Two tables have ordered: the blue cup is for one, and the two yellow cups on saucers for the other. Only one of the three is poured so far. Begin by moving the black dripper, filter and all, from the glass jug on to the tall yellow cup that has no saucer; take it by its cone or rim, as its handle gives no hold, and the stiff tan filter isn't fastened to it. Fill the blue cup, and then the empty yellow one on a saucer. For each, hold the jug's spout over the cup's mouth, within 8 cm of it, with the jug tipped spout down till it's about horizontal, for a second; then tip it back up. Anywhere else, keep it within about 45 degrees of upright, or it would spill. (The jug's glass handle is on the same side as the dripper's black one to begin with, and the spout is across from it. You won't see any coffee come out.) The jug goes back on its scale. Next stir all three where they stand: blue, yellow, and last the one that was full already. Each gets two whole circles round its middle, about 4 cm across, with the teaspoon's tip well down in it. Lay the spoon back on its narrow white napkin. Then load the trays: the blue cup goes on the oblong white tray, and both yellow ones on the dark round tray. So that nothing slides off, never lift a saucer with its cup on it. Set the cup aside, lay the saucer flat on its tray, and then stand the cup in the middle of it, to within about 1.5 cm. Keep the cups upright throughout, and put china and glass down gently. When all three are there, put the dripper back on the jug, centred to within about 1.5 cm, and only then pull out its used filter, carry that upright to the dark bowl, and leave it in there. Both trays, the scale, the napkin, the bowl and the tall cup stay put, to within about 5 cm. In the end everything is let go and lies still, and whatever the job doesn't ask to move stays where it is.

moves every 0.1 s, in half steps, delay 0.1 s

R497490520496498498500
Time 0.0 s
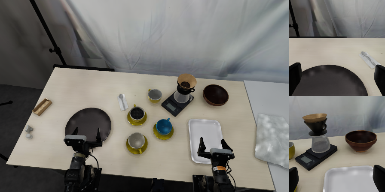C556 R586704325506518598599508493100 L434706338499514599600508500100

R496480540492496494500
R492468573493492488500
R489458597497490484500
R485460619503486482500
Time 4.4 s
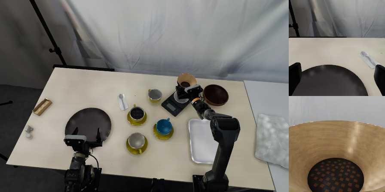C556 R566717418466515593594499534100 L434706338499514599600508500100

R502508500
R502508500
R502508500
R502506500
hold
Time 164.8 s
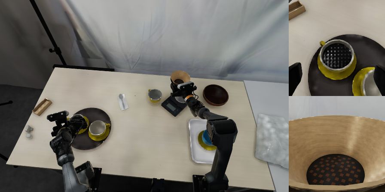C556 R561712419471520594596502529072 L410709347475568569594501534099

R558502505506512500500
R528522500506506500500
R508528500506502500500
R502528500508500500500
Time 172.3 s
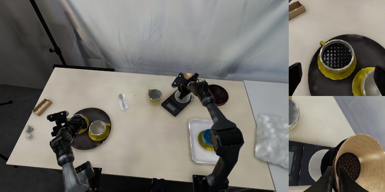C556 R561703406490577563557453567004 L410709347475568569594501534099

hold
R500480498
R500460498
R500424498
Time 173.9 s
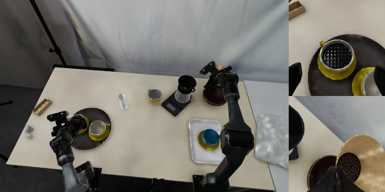C556 R602688408512573568576450541002 L410709347475568569594501534099

R567636508494514498500
R546650507492510500500
R535650508492506500500
R520624505494504500500
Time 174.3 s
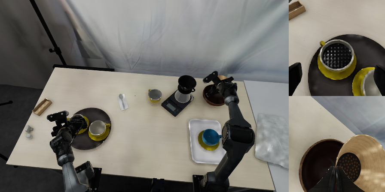C556 R611713408515577562580453539002 L410709347475568569594501534099

R510600505
R504568506
R504548506
R502532506
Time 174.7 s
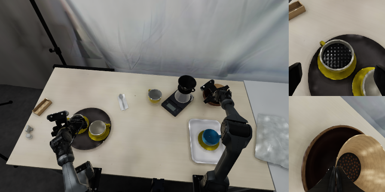C556 R612728408516578560580454539002 L410709347475568569594501534099

R502524504
R502518504
R502514502
R502512502
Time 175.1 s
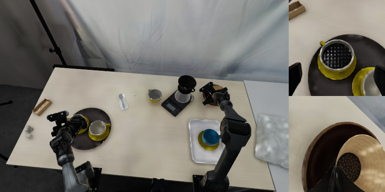C556 R612732408516578561580454538002 L410709347475568569594501534099

R502512502
R502508502
R500506500
R500504498
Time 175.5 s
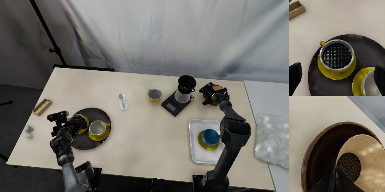C556 R613733409516577562580453538002 L410709347475568569594501534099

R500504498
R500506498
R500504498
R500504498
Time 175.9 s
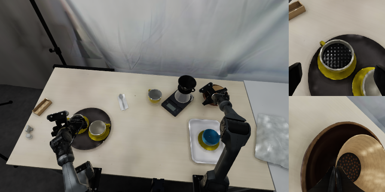C556 R613733409516577562580453538002 L410709347475568569594501534099

R500504498
R500504498
R498504498
hold
hold
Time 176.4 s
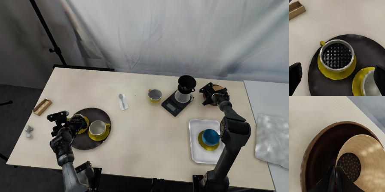C556 R613733409516577562580453538002 L410709347475568569594501534099

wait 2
R498502498498500500522
R498502498498500500522
R500500500500500500513
hold
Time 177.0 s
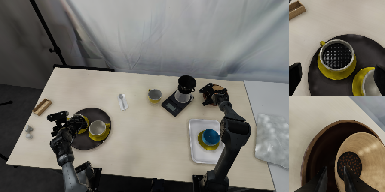C556 R613734409517577561580453538023 L410709347475568569594501534099

R493480490
R487462479
R482444463
R479428455502502502500
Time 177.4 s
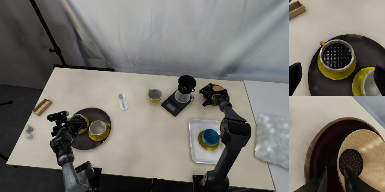C556 R612731405516578560580454538023 L410709347475568569594501534099

R474432427505510510500
R470440400507518518500
R467450374510530527500
R464454366514538533500
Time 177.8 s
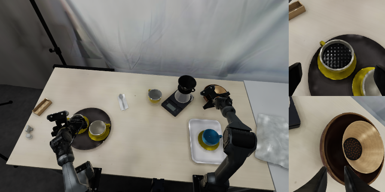C556 R608722390516578560586459531023 L410709347475568569594501534099

R464452364520544539500
R464452366524546541500
R464452366526546541500
R464452366528546542500
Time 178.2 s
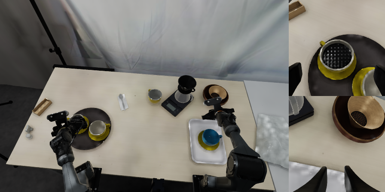C556 R602716365516576563597476505023 L410709347475568569594501534099

R464454368528540538500
R466460368526534535500
R472472393519524525500
R477480417515514519500
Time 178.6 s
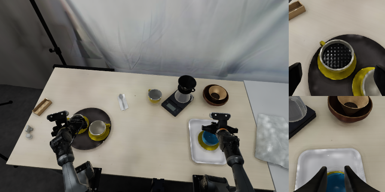C556 R596709344516569571598495482023 L410709347475568569594501534099

R487486455509508510500
R493492480504502504500
R498494494
R500496498
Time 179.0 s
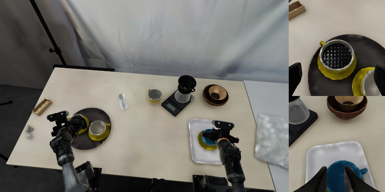C556 R595707339516566573598500479023 L410709347475568569594501534099

R498496498
R498496498
hold
hold
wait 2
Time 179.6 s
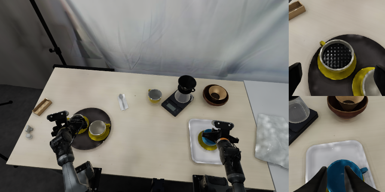C556 R594708338515567573598500479023 L410709347475568569594501534099

hold
hold
hold
hold
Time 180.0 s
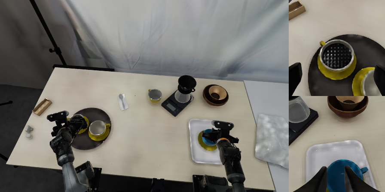C556 R594708338515567573598500480023 L410709347475568569594501534099

hold
hold
hold
hold
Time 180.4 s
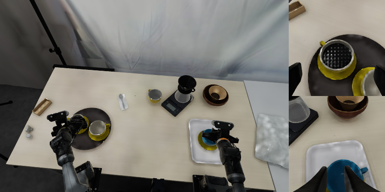C556 R594708338515567573598500480023 L410709347475568569594501534099

hold
hold
hold
hold
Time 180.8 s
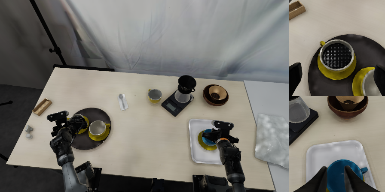C556 R594708338515567573598500480023 L410709347475568569594501534099

done
